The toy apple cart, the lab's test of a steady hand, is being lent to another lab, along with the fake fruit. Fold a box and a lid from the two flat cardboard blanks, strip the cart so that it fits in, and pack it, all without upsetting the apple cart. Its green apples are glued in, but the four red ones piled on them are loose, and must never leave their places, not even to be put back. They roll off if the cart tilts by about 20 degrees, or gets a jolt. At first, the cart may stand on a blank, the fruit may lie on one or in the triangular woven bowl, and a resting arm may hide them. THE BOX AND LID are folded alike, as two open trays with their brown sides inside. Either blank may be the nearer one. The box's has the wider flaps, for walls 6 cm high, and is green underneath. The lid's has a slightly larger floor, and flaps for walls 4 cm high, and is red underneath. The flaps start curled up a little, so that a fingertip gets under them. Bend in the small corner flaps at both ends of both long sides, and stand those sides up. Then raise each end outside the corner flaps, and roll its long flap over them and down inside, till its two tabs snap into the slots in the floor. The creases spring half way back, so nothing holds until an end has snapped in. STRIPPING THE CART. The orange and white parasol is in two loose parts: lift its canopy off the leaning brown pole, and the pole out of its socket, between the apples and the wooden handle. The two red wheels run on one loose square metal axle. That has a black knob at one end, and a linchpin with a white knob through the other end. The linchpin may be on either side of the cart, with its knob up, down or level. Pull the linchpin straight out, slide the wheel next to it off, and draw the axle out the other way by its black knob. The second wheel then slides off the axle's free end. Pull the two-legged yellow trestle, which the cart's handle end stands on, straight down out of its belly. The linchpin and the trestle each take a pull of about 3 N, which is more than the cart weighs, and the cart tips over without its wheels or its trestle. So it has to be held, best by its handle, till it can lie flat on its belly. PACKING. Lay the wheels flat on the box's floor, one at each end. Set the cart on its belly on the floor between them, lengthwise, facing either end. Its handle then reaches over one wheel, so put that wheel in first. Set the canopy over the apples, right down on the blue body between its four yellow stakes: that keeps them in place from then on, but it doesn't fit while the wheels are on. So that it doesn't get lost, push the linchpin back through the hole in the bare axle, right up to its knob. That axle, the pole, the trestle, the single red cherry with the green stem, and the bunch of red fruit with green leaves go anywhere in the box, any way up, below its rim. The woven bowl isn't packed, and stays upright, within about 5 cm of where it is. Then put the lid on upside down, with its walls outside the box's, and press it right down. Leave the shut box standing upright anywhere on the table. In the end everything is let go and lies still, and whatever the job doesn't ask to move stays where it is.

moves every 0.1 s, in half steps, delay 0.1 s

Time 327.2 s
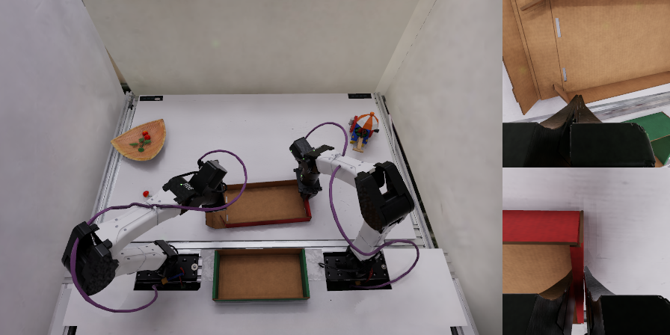C559 R548736357498600510600501509008 L476718345526588539595469507000

R504502481491496499492 L471506642503498509500
R505502482491496499492 L481490649512500503500
R505502482491496499492 L482536609511498502500
R504502481491496499492 L478590560505496506500
R505502482491496499492 L481576499504492508500
